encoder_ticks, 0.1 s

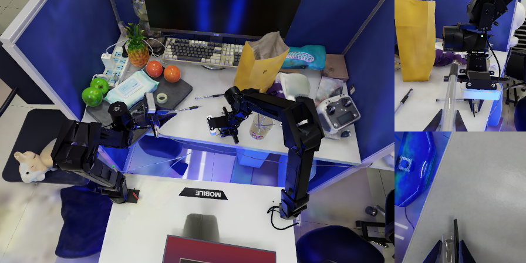R joints 32 114 75 -46 -19 -77, 294 -64 16, -11 31 -94, 94 33 0, 13. L joints -2 83 18 66 69 1, 276 136 177, 34 -94 0, -94 -34 2, 8. Camera -176 14 894, 47 3 -88, 9 -100 1
2410,3341,2903,1529,1836,1172,13,2028,2996,2250,2799,2829,2054,8

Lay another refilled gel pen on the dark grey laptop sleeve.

2410,3342,2904,1525,1833,1174,0,2027,2997,2251,2801,2833,2055,0
